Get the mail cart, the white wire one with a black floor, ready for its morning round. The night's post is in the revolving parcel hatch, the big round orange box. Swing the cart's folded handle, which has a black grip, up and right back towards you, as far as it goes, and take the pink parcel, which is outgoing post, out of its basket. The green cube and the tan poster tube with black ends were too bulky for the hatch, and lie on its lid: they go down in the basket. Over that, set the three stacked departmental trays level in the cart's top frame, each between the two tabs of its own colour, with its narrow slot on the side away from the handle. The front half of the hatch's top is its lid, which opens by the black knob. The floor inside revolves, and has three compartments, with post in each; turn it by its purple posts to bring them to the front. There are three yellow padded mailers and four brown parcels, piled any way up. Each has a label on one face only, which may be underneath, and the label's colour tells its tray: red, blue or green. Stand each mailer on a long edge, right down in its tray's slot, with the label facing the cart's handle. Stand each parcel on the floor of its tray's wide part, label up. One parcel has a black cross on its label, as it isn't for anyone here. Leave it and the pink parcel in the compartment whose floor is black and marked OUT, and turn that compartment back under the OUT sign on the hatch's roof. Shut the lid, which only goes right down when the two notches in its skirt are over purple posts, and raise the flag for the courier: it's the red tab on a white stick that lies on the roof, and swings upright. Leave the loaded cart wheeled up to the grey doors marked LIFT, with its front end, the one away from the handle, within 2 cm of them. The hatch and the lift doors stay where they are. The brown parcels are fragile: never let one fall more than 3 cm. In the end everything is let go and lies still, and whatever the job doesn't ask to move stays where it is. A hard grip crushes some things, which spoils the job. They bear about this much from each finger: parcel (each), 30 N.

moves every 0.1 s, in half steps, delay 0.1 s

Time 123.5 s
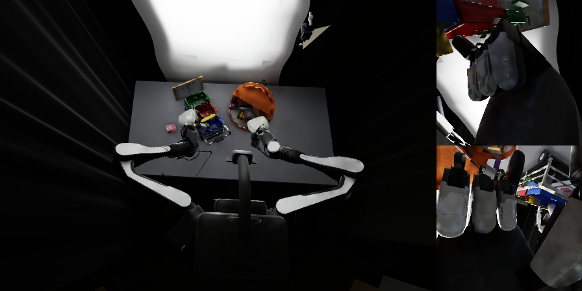C572 R551766352462592495510499401053 L488762372582534546451499587034

R500510581502562496496 L500434504512522497500
R494510593502570496500 L498446504521542496500
R490514594500570496495 L491478507518560508500
R487516595500568496500 L489492515516570513500
R485528570501544498500 L490504524506572522500
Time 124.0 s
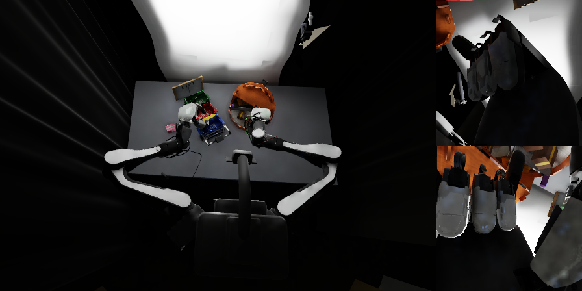C572 R555769370468594514457499410053 L491750373594527521481489598034

R484538547503522499500 L490512528497570532500
R489528519500506500500 L496508533486556538500
R497514507 L499512537481548549500
R498502504 L513506530468530549500
R503500503 L515508531469516561500
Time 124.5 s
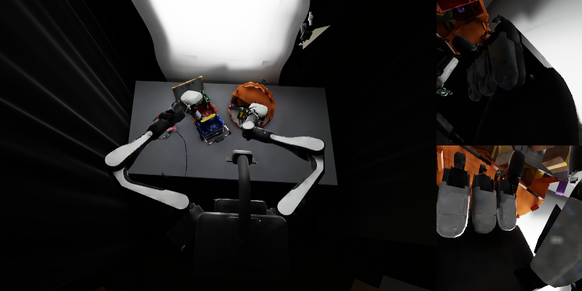C572 R552774378471594519444500417052 L491751380584547474529500596034

L506514535476496581500
L507508540480482592500
L506500542495466592500
L512496538508460588500
L512494523510476557500
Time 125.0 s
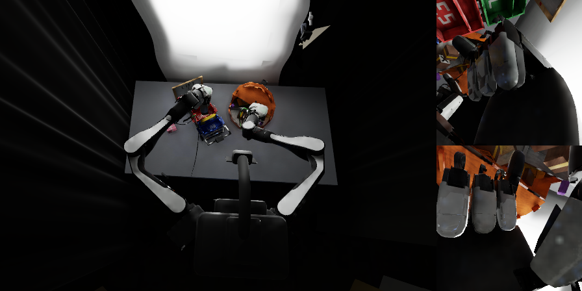C572 R553774378471594519444500417052 L492754386553579470510530595034

L517494505506496522500
L506496501
L491498501
L495498502
L497498501
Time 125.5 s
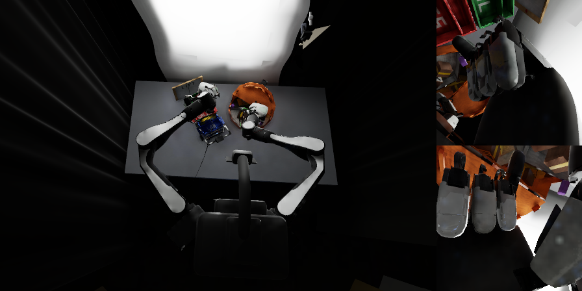C572 R553774378471594519444500417052 L495753387541588475500527596034

hold
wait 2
R500504515500504500500
R498508530500508500500
R495518537500508500500
R492526538500508500500
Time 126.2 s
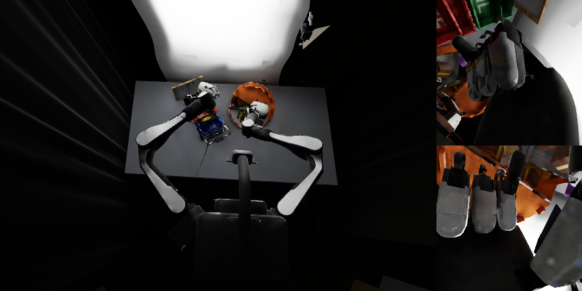C572 R554775382473594521440500420052 L494753387541588475500527596034

R490538522
R492548508
R494546498
R495536496
R496520498
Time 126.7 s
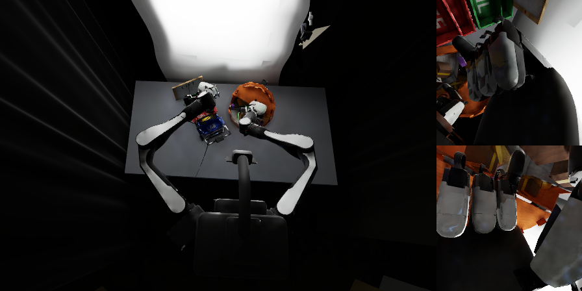C572 R553782386473594522438501422052 L494753387541588475500527596034

R498514495
R499504497498500499466
R498502499500500500466
R498502499500500500478
R498500499500498500486
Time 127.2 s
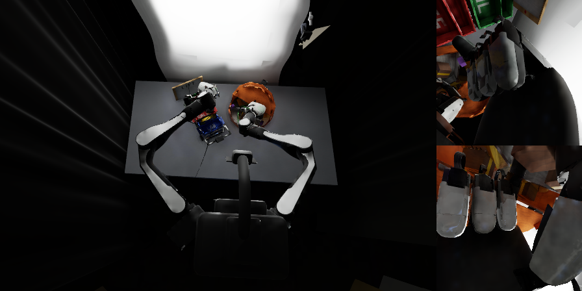C572 R552785386473594521438500421034 L494753387541588475500527596034

R498502499498498499486
R498502499500500500486
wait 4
R502482496
R502464494
R516454463499496502490
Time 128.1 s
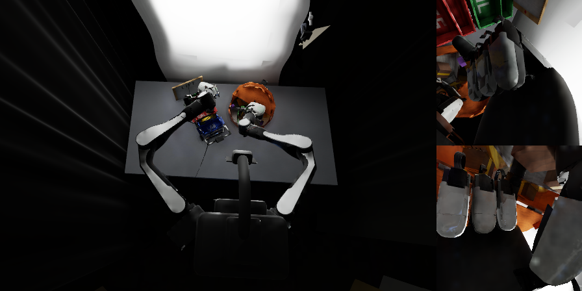C572 R552784385473594520439499421034 L494753387541588475500527596035

R537450435504496502490
R558462401502494501490
R571474380502494501490
R577490372500492500490
R580502371501492498490
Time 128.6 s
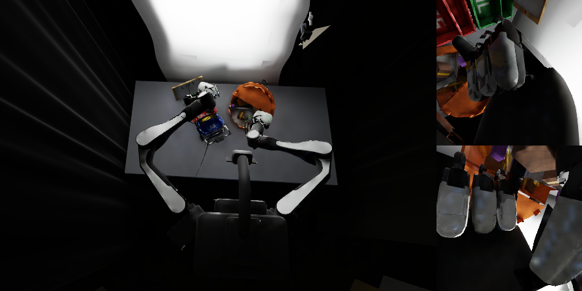C572 R559777366469593520444499417034 L494753387541588475500527596035

R570512389499492497490
R561518404499494497490
R540530443
R525540467
R511526490
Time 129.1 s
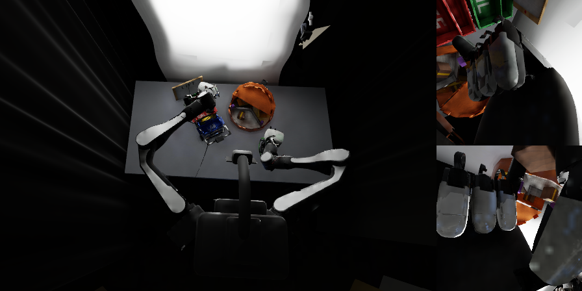C572 R572782345468593520447500415034 L494753387541588475500527596035

R503512497
hold
R500498504
R500498504
R500498504
R500498504
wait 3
R501510503
R501520503
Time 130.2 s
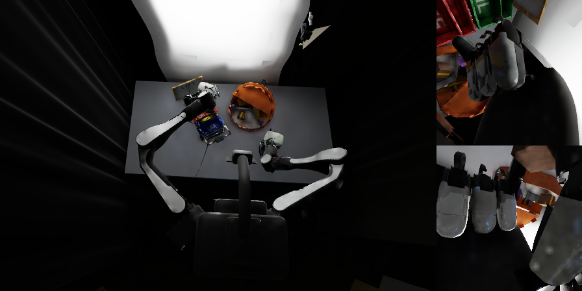C572 R572785344468593519448499415034 L494753387541588475500527596035

R500526500
R499528497
R499518497
R501508498
R503504499499500502529
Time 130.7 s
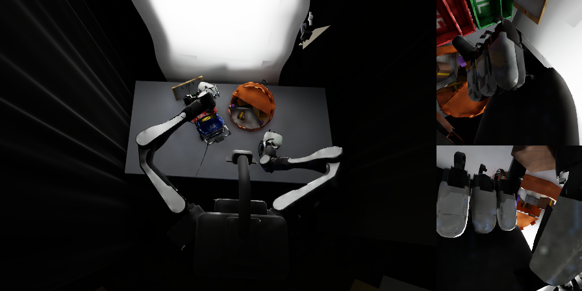C572 R572788345468593519448500415034 L494753387541588475500527596035

R503504499499500502529
R503504499498500499520
R503502499498500499513
R502500501500500500509
R501500498500500500507
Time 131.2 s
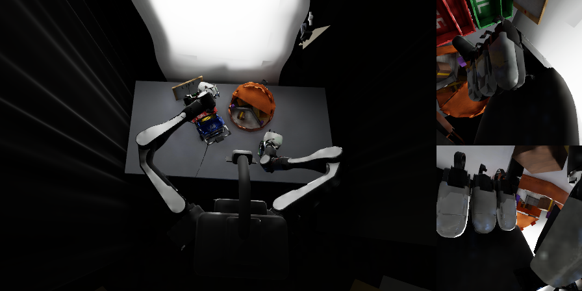C572 R572789345468593519448500415050 L494753387541588475500527596035

R499500497500500500506
R499500497500500500505
R500500500500500500505
R500500500500500500505
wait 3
R500476500
R500452500
R497436507498488499500
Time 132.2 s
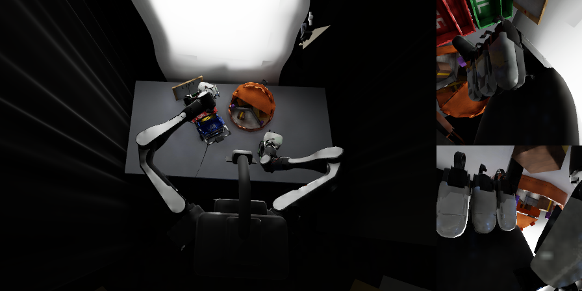C572 R572787344468593518448499414053 L494753387541588475500527596035

R499430513496478498500
R484446541495460496506
R473464569496444494506
R462476588499436491508
R460480592502436490507
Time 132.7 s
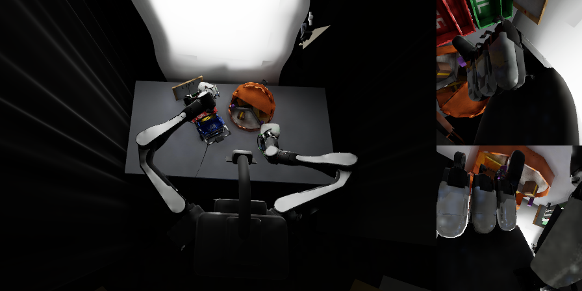C572 R568776351471596502480496402054 L494753387541588475500527596035

R459482591506436487507
R454486587506434485506
R451488583508436486506
R452486582511436485505
R454486581513436484505
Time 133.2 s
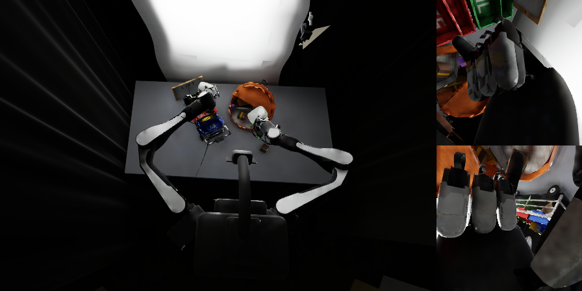C572 R559773372488599495535500406058 L494753387541588475500527596035

R454488581513436484500
R455490579517438481500
R454488581521438483500
R453494563516444489500
R462500549513448490500
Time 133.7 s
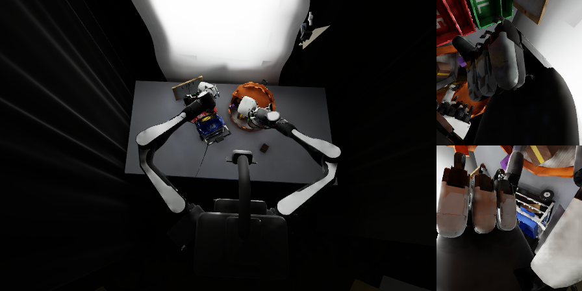C572 R551770390506599509579501439059 L494753387541588475500527596035

R473518528508464492500
R480532511503484497500
R487526501
R493514497
R496502498
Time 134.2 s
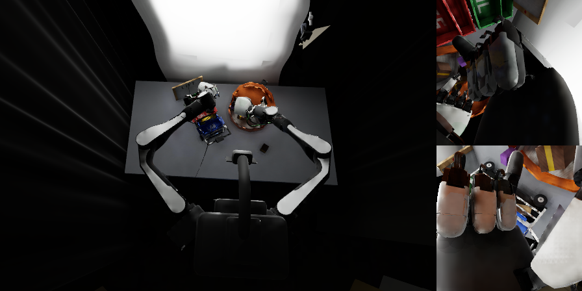C572 R546774395508598516591500457059 L494753387541588475500527596035

hold
hold
R487502494
R475506487
R466518483
R465530480
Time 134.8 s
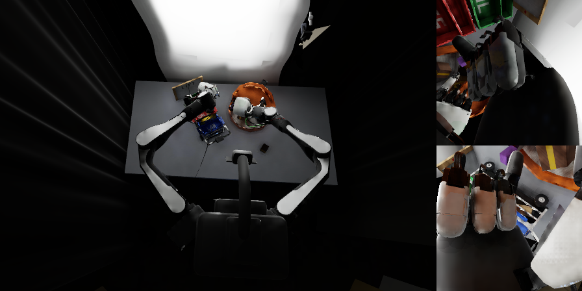C572 R544774395508598517590500456059 L494753387541588475500527596035

R477542483
R487548490
R494542493
R501534498
R500518500
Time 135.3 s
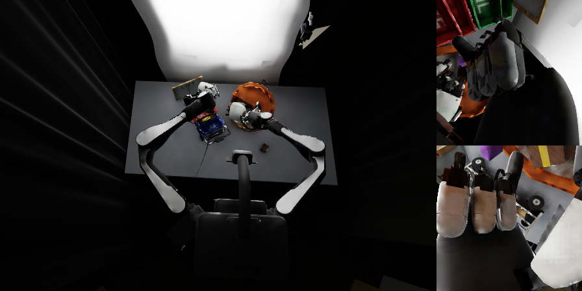C572 R540782392507598516591500458059 L494753387541588475500527596035

R500508500
R498502499498500499460
R498502499498500499460
R497500501500500500469
R500500500502500501486
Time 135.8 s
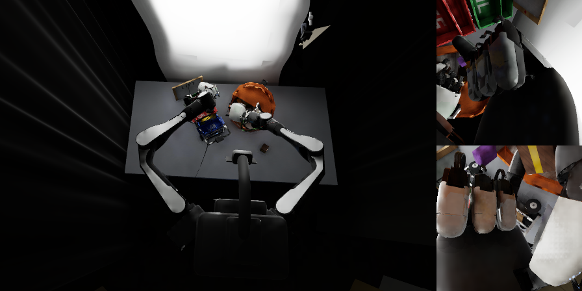C572 R540784392508599515590499457035 L494753387541588475500527596035

R500500500500500500486
R501500498498500499486
hold
hold
hold
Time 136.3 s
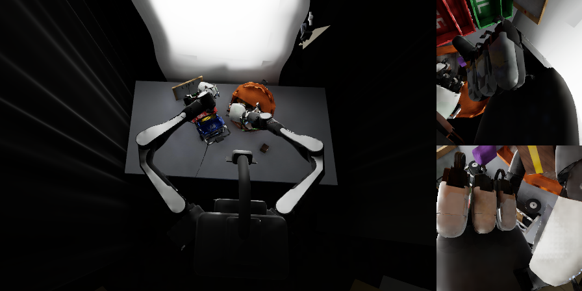C572 R540784392508598515591499458034 L494753387541588475500527596035

hold
R500480500499500502490 L504494495510518491505
R498460499 L508488491520536485505
R491442492484502526490 L508484486527548477507
R487434486469506547490 L507480483533554475507
R488440482460508557490 L507480479534554476509
R497446488460510557490 L507478479535550474508
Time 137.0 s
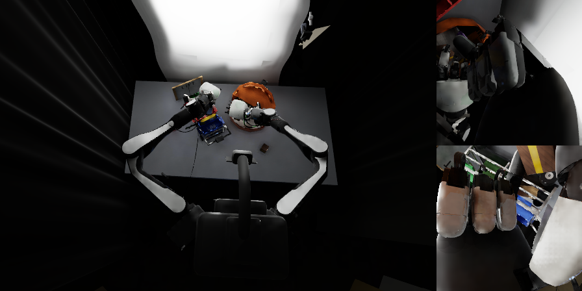C572 R535775387486599497589512455034 L498749385546586478536504593038

R498452488459510559490 L511476479537550475508
R496456485459508559490 L510474478541550476506
R493462480458506558490 L513472475543550477505
R486464477458506558490 L517472475543550475500
R482466475458506558490 L523470473538548468500
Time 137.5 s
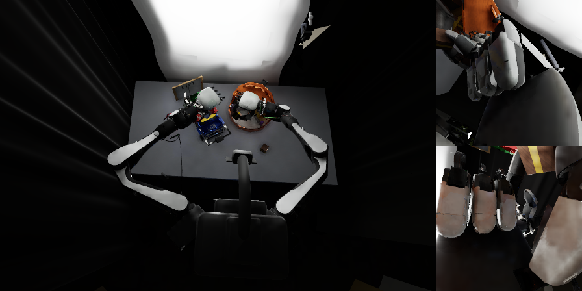C572 R533762383437571467571534438034 L502743380553583486570466563043

R481466474458506558490 L519470476542548473500
R481468472458506558490 L518472477543546471500
R480468472458506558490 L520474478541546470500
R477470468458504558490 L527484477540544467500
R476468466457504560490 L531492479538544466500
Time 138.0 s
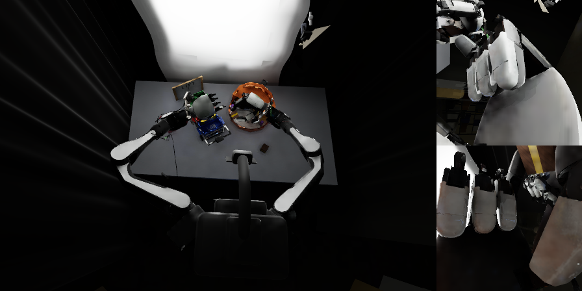C572 R529752378411514456546537419034 L506735375569572490573433515043

R474468465458504558490 L538512482523530477500
R472470464458502556490 L547524488509514489500
R479484473475500533490 L533520490499506497500
R486498483492498509490 L517508492
R494500493 L503502497
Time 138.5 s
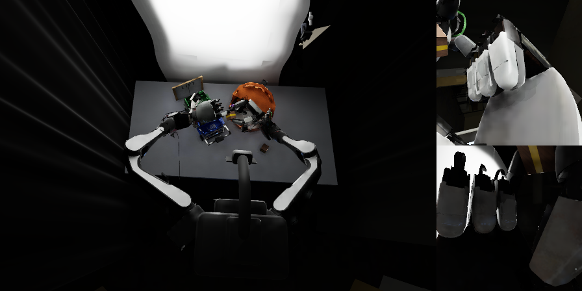C572 R524745372414466463529526408034 L514737372575565488564424493043

hold
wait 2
L486488503506500502500
L474476504508498506500
L481478494526496520500
L497482481544494534500
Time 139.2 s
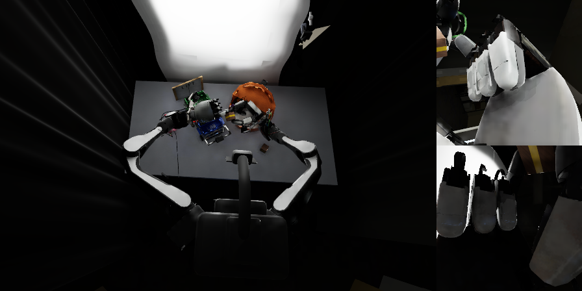C572 R524745372414466463529526408034 L511736372573568492568427490043

L510492467552496542500
L512494466551496544500
L511494470551496544500
L509492474553494543500
L511492474555494543500
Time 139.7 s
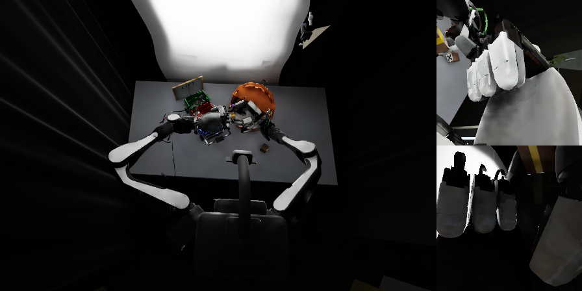C572 R524745372414466463529526408034 L514733366545584529588464468043

L512492472555494543500
L514494478551494539500
L515500485547496538500
L515514505530498522500
L517524521516500509500
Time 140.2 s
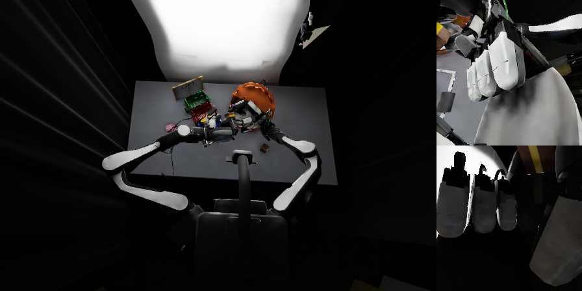C572 R524745372414466463529526408034 L517733361516575564594509466043

R500500500479504498490 L511524516
R500502500457508493490 L504512506
R503500497442512488490
R506496496436514486490
R507490494433512484490
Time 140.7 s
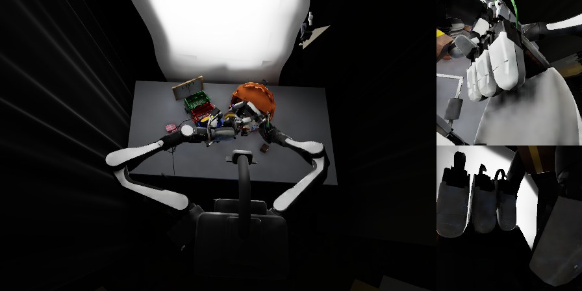C572 R524747372410462479524496403034 L518736364514573567594512467043

R505490493433510484490
R506490496432506486490
R504490495433504489490
R505492498432500490490
R503490497431498494490
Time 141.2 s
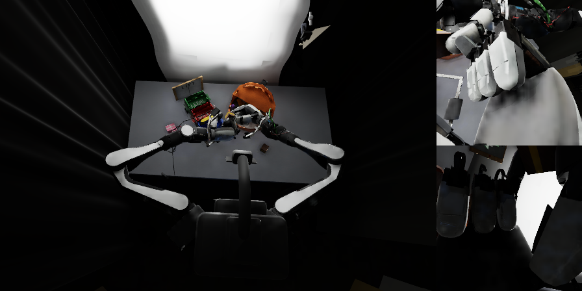C572 R524747371405471506513440421034 L518735364514573567594512467043

R502490501430496496490
R501490507434496496490 L500504500
R498486510434494502490
R493488510433492504490
R492490509431490507490
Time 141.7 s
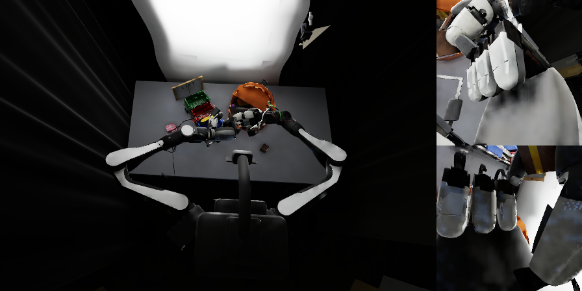C572 R526747369403483516512405469034 L518735364514573567594512467043

R492490509432488510490
R493500506438486508490
R491504505440488509490
R489504504465494506490
R490506502487496501490
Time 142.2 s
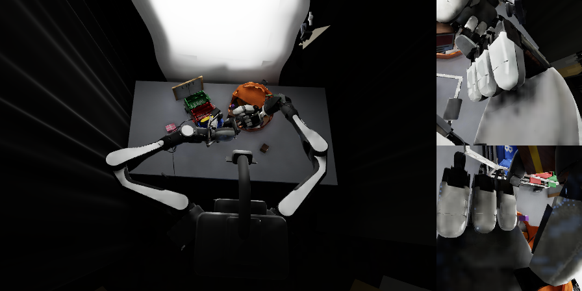C572 R526744371403484517520404521034 L518736364514573566594512467043

R494504499
hold
hold
hold
hold
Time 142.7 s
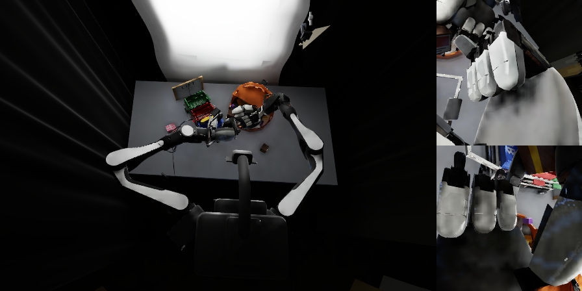C572 R525745372403484517519405524034 L518736364514573566594512467043

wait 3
L513510501502500496500
L524518504501498492500
L522536514494498493500
L515542526493498497500
L508538532
L507532525
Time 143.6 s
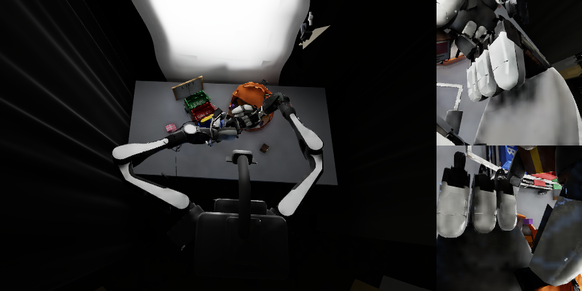C572 R525745371403484517519405525034 L522741368517572568594509467043

L506518511
L506508502
L503502499500500500471
L502500501500500500471
L500502500500500500480
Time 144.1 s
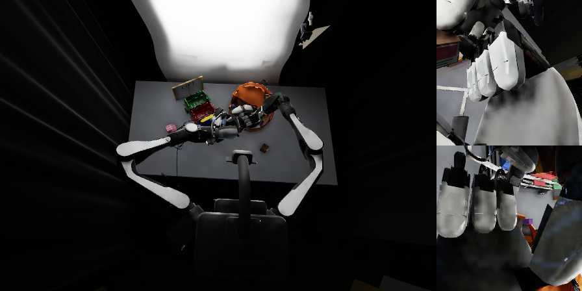C572 R525745371403484517519405525034 L523744370516572567594509467037

L501500498500500500485
L503500499498500499485
L500500500500500500485
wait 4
R498500499500500500519
R500500500500500500519
R500500500502500501513
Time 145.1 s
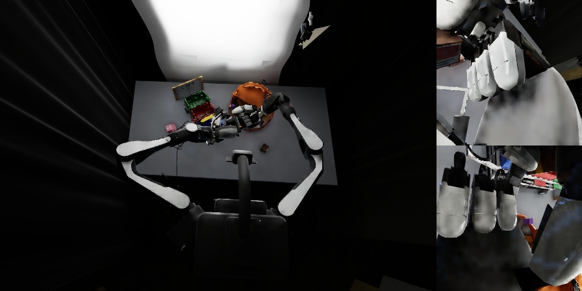C572 R525745371403484517519405525036 L523744370516572567594509468035

R500500500500500500509
R501500498500500500507
R501500498500500500506
R501500498500500500505
R502500501500500500505
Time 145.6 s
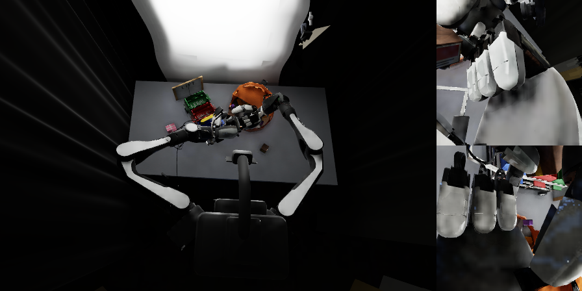C572 R525745371403484516520405525042 L523744370516572567594509468035

R500500500500500500505
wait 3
R526504496
R551508492
R573514492508490491500 L485502509477492497490
R582518492516478483500 L469502517457484493490
R561512500526464474500 L450492535451478492490
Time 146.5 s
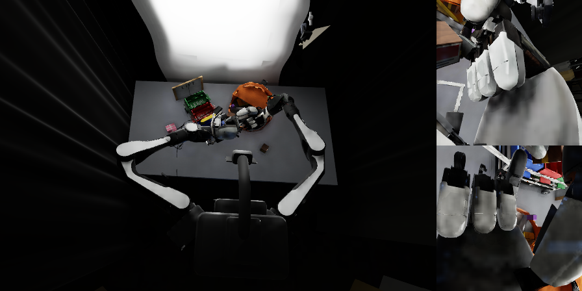C572 R534747368401486508515404522043 L522746369515581557595503470035

R534506506532456470500 L434494546445472491490
R508500508532450470500 L426494551449468493490
R498498506532448470500 L421496551448466495490
R497498503533446469500 L423498547446464494490
R501500503535446469500 L425500548449462493490
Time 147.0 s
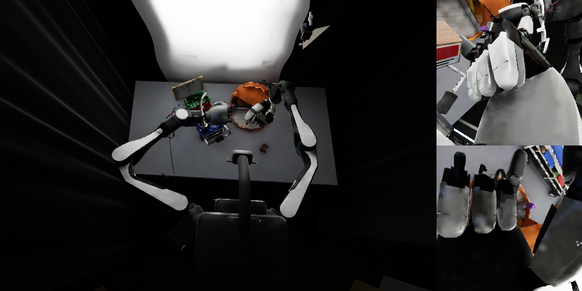C572 R544750368407517467484402493043 L506747377513599510599487500035

R502500501534446471500 L436510542448462495490
R503502497537444470500 L447518538446464494490
R503502497537444470500 L461532531446466499490
R507502494535444469500 L467544525443466501490
R511504494535444469500 L481550518464478502490
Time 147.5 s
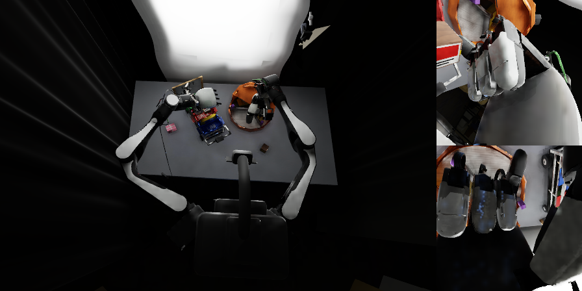C572 R547752368440554441470416454043 L492752385523591465591492540035

R514504493535442469500 L494550513483490504490
R512504492534444471500 L503532499489496500490
R513506490534446471500 L507510499
R508504491521466483500 L504500500
R501502492507486494500
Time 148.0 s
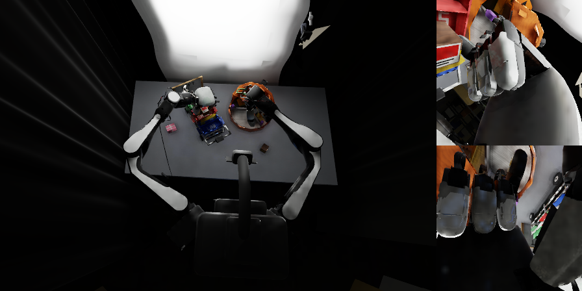C572 R551753368485582444479442421043 L490759386525586455588499548035

R503502497
R506500501
hold
hold
hold
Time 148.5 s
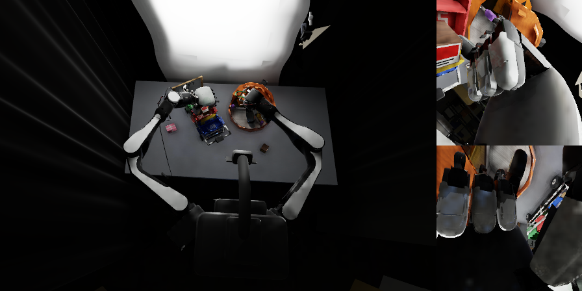C572 R551753367488583445481444420043 L490759386525586455588499548035

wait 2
L499510502496500498490
L498518504493500495490
L501524503
L500528500
L503526499
L503524499
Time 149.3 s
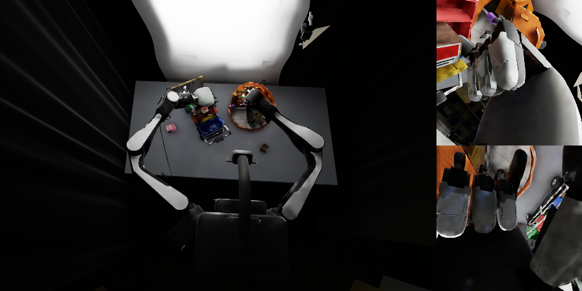C572 R552753367488583445481444420043 L490763387527584453588498547035

L501514498
L501506498
hold
hold
hold
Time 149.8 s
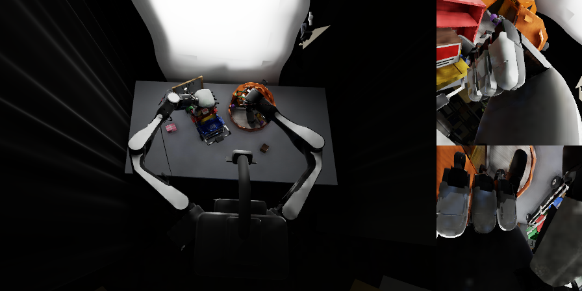C572 R552753367488583445481444420043 L490766387527584453588498547035

L499500502499500502522
L500500500500500500522
L500500500502500501516
L500500500500500500510
L499500502500500500507
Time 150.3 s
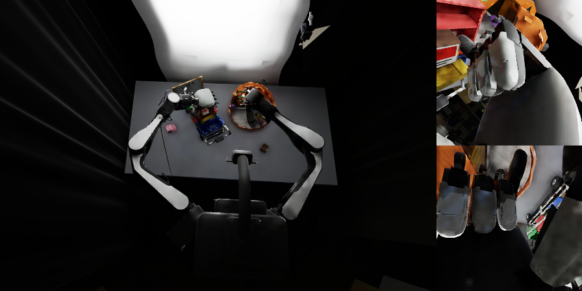C572 R552753367488583445481444420043 L490766387527584453588498548045

L500500500500500500505
hold
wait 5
R515514500513496484496 L500482500
R530526500529492469500 L498466499
R543538492540486458493 L498434504504502502500
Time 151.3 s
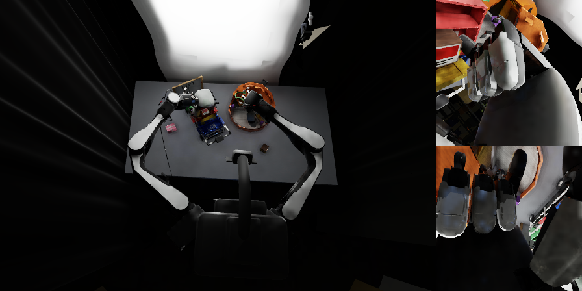C572 R554754369494587452478452415043 L490765387527584452588499548047

R547542488542482453494 L499414502506504502500
R550546485542482448489 L506394502517516507500
R550548485541484450490 L511386500524528510500
R534552491525488467494 L513398499523528512500
R517556496509492484500 L514416497519524511500
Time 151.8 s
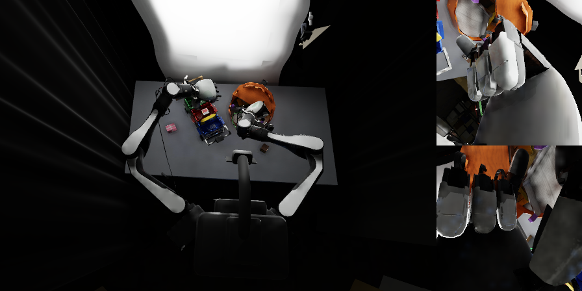C572 R566763369534594489478497402033 L492741387519589458592498538047

R504536502502498494500 L510454498512514507500
R498514504 L505486498503506503500
R497504501
R497500501
hold
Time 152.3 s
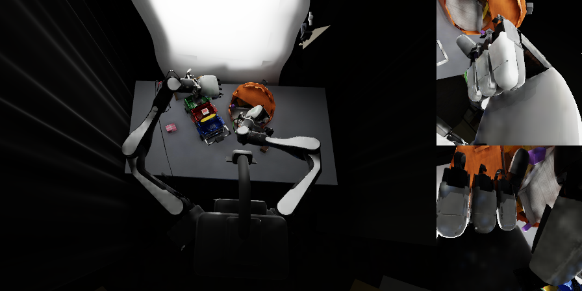C572 R567769368538592492480500402032 L494733387513592463595499530047

hold
R502504520
R508508538
R513514551
R514518554
R508534536
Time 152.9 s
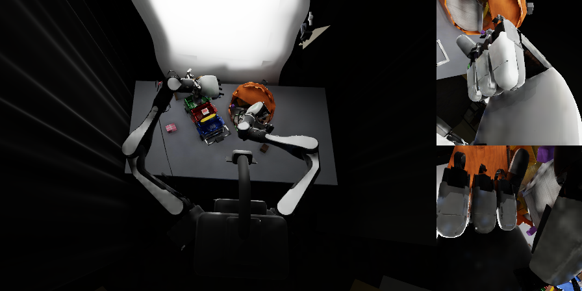C572 R569771376538592493480501402032 L494733387512592463595499530047

R504550517
R499552502
R496544498
R498522499
R500508500
